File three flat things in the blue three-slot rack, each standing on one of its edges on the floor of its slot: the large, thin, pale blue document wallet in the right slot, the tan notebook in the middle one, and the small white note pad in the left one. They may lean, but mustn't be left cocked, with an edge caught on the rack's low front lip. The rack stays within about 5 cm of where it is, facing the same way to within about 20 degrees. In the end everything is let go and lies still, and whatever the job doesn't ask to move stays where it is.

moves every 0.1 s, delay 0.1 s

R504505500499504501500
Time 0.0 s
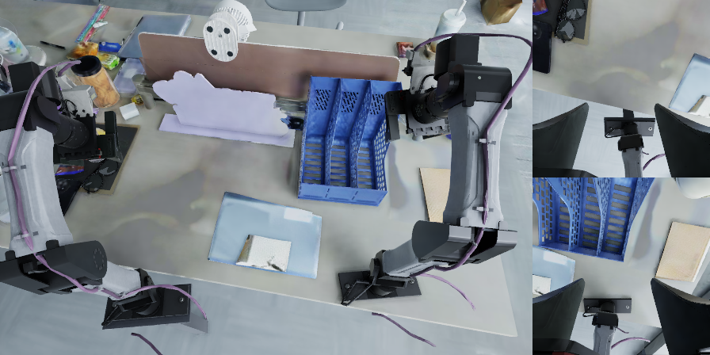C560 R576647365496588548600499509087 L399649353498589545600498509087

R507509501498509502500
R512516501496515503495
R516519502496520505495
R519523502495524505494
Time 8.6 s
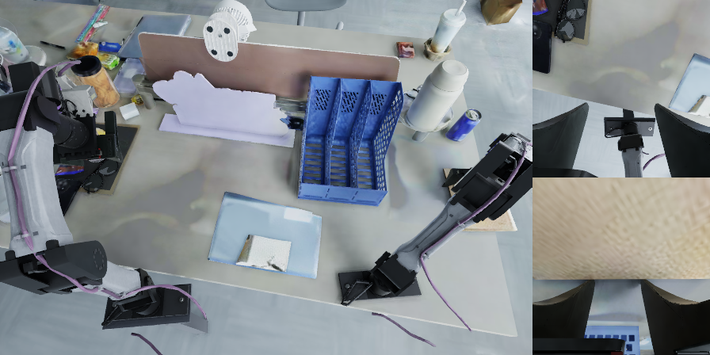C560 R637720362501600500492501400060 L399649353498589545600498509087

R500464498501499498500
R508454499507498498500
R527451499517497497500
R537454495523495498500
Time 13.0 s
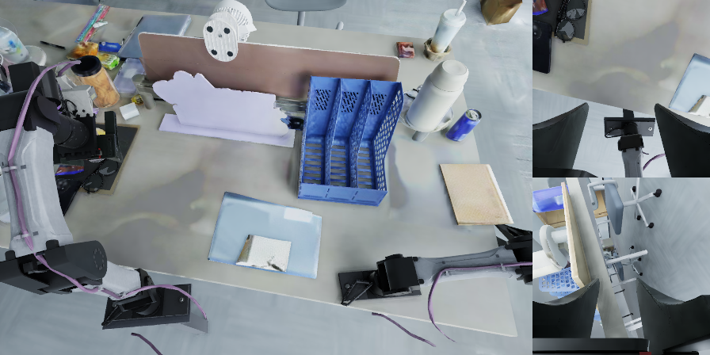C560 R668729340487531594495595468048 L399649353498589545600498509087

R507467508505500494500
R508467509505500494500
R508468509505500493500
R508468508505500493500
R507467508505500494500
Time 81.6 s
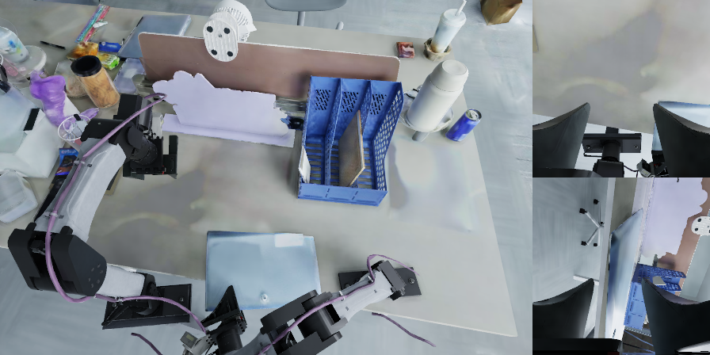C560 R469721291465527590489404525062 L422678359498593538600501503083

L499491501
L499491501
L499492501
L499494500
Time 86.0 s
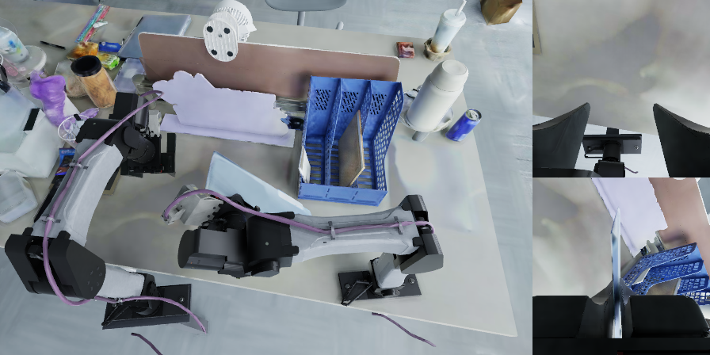C560 R477651329468538587557435550004 L422676359499592540600500503083

R493507498
R493507498
R493507498
R493507498
R493507498
R493506498
R494504499
R496500499
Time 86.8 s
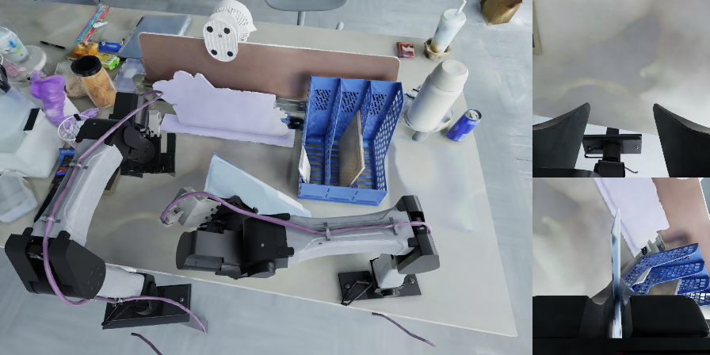C560 R476653329469539586555434550004 L422676359499592540600500503083

R498498499
R498498499
R498498499
R498498499
R498498499
R498498499
R498498499
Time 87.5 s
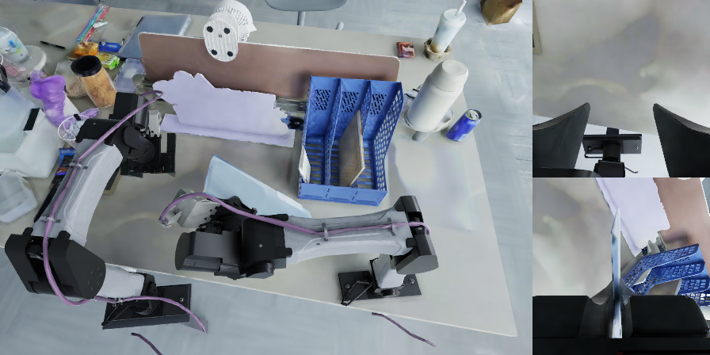C560 R476653329469539586555433550004 L422676359499592540600500503083

R499498499
R499498499
R501491505498500505497
R503484512496501509497
R510472521493501515497
R517459529492501520497
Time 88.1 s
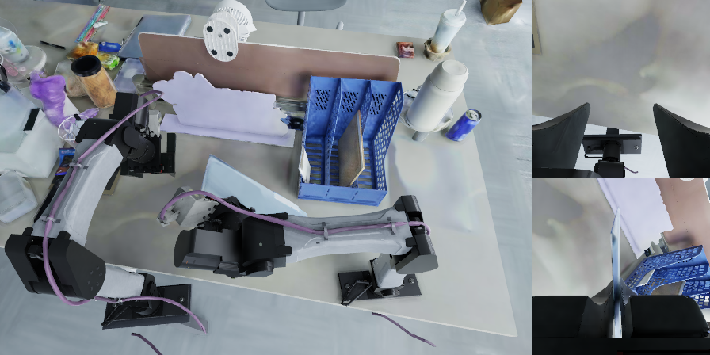C560 R475653330467540585557437552004 L422676359499592540600500503083

R525444532493501525497
R529439531494500526497
R532439529496498526497
R533439527498497526497
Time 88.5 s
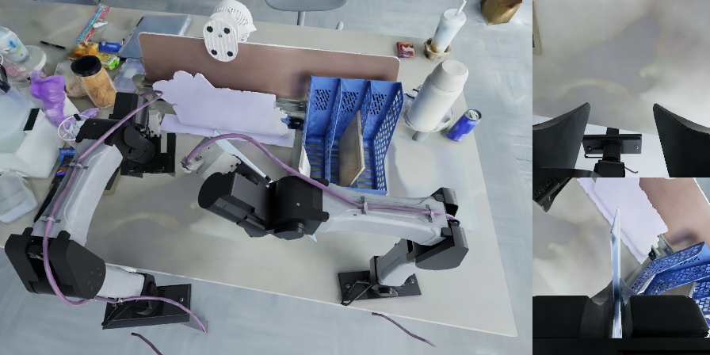C560 R481639342461538584572456553004 L422676359499592540600500503083

R538439523501497524497
R542441519503497523497
R545444517505497521497
R548448514507498519497
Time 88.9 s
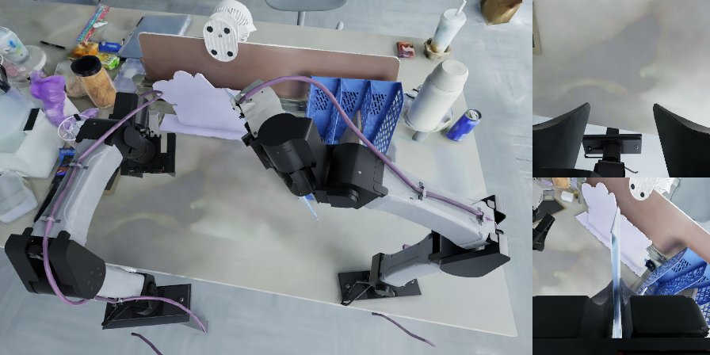C560 R493620353455526585583477551004 L422676359499592540600500503083

R551454512508500516497
R552460510509501514497
R546470507508502511497
R539477504508501508497
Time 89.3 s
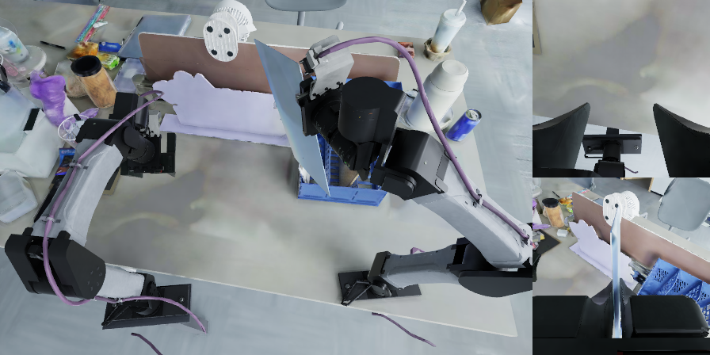C560 R512604360458509590590489543004 L422676359499592540600500503083

R534482503507501507497
R522488501505500504497
R523489500505501504497
R528488501506503505497
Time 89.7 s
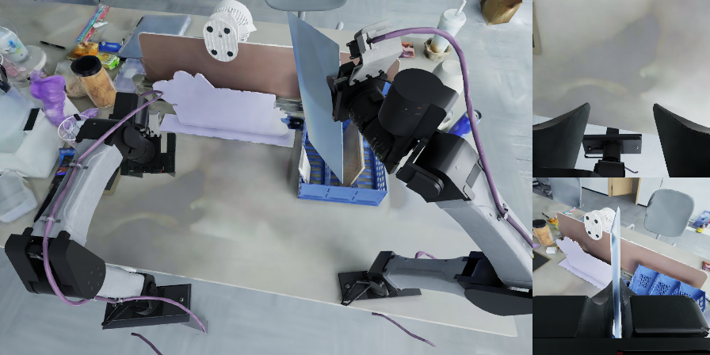C560 R524598363464500593593493536004 L422676359499592540600500503083

R537486502507505505497
R528487498506502505497
R527487497507503504497
R529489499507504504497
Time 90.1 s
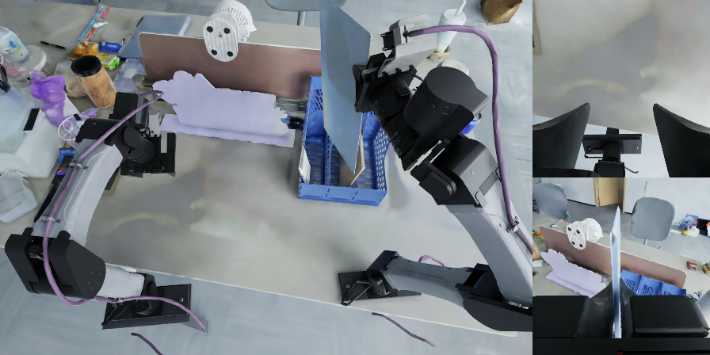C560 R536594366474492596597496526004 L422676359499592540600500503083

R535490501507507503497
R524492498505504502497
R524491496506504502497
R529491497507505502497
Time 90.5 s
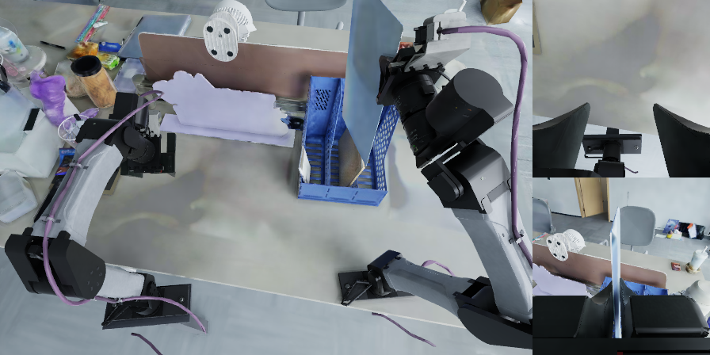C560 R547591368486486598599497514004 L422676359499592540600500503083

R537490497507508502497
R523492495506504501497
R521495494506504501497
R527500494507506501497
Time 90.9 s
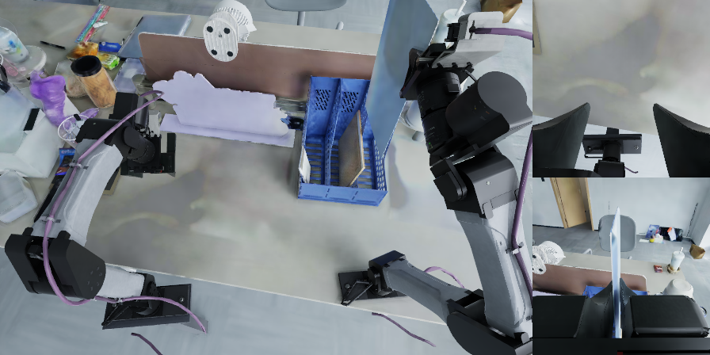C560 R560588368499480598600499501004 L422676359499592540600500503083

R526501495506506500497
R520513495506503500497
R514524497506501500497
R507523498503499500497
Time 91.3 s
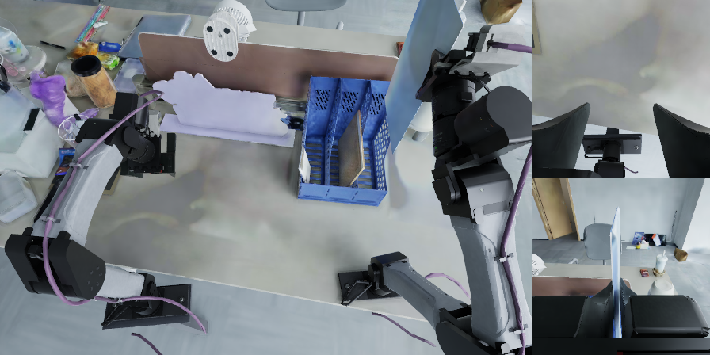C560 R571590368511473596599500489004 L422676359499592540600500503083

R499526500502497500497
R495529501504495500497
R495540502502496500497
R495543503501496500497
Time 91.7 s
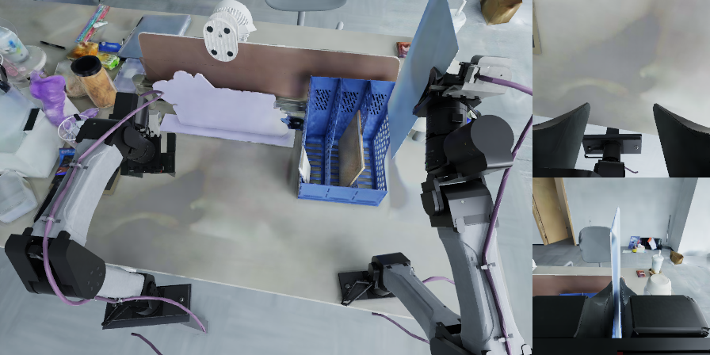C560 R573600368513469594599500487004 L422676359499592540600500503083

R495542503502496500497
R496536502502496500497
R497537503501496500497
R497538503502496500497
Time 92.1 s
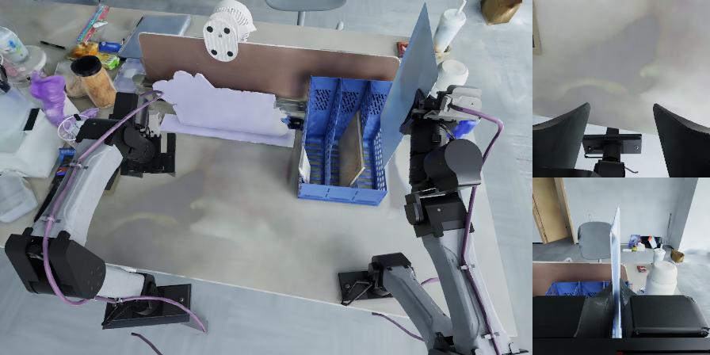C560 R573615370513469594599500487004 L422676359499592540600500503083

R495530502501495500497
R495532502500495501497
R496533501502496501497
R496526500502496501497
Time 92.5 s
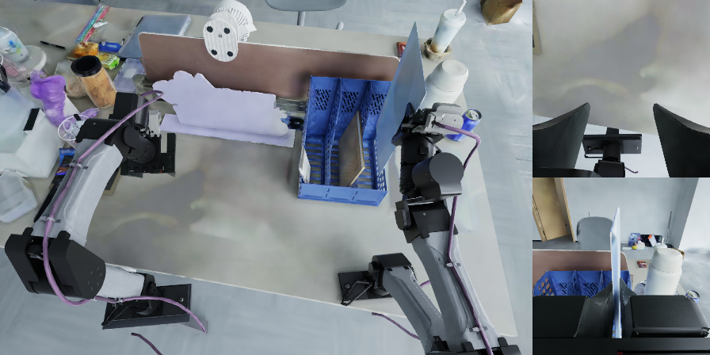C560 R573627372512469594599499487004 L422676359499592540600500503083

R497529499501496502497
R498530498502496503497
R500540498501496504497
R502541498500495504497
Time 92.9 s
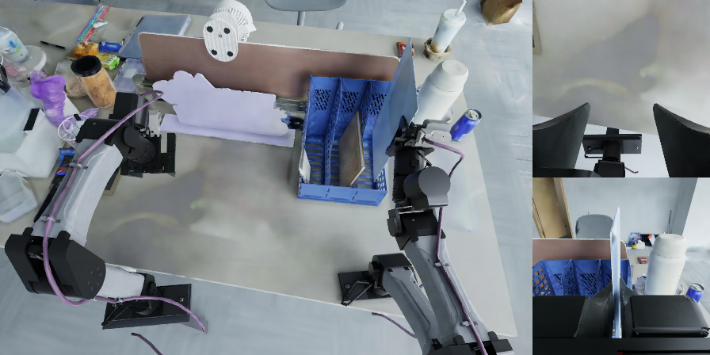C560 R574637372513468594599500486004 L422676359499592540600500503083

R500529498500495504497
R498523498501494504497
R497518497502494505497
R498520497501495505497
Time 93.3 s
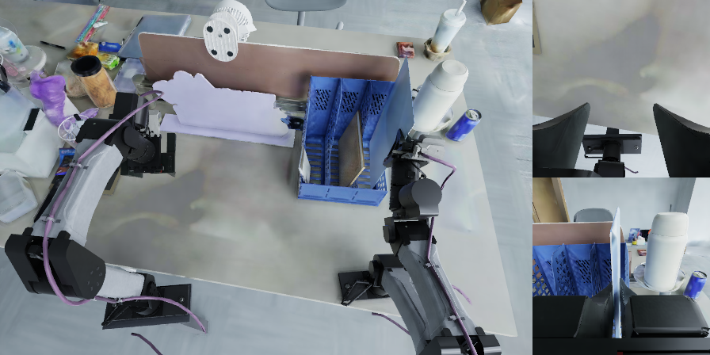C560 R577648372514470594599503486004 L422676359499592540600500503083

R497517498501495504497
R497513498501495504497
R497511498501495503497
R496511499500495503497
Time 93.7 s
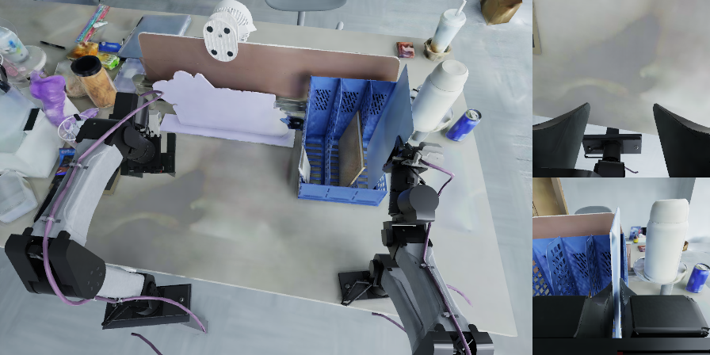C560 R578654372515471594599505486004 L422676359499592540600500503083

R496510499501495503497
R496509499501495503497
R496508500500496502497
R495509500499496502497
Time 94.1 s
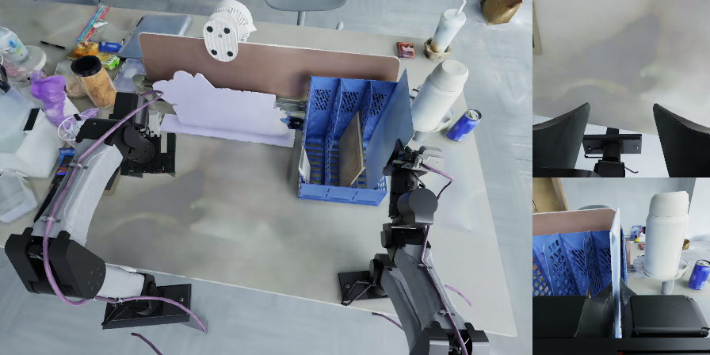C560 R579657371515471594599507487004 L422676359499592540600500503083

R496508500500496502497
R496507499500496502497
R495507500500496502497
R495506500499496502497
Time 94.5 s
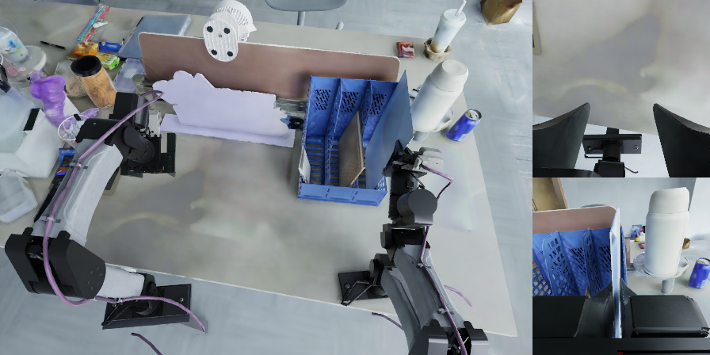C560 R579657371515471594599507487004 L422676359499592540600500503083

R495506500499496502497
R495506500499496502497
R495506500499496502497
R495506500499496502497
R495506500499496502497
R495506500499496501497
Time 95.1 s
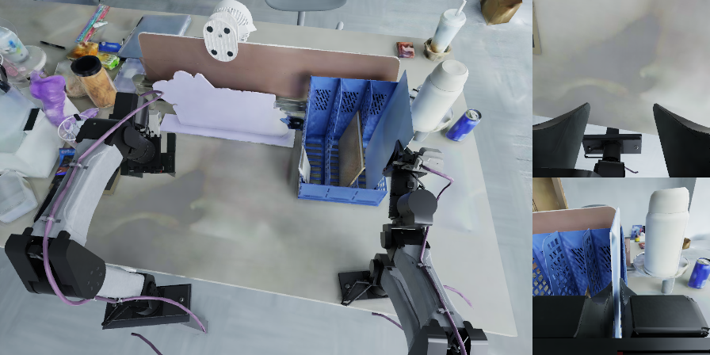C560 R579657371515471594599508487004 L422676359499592540600500503083

R495505500499497501497
R496506500
R498506500
R499506500
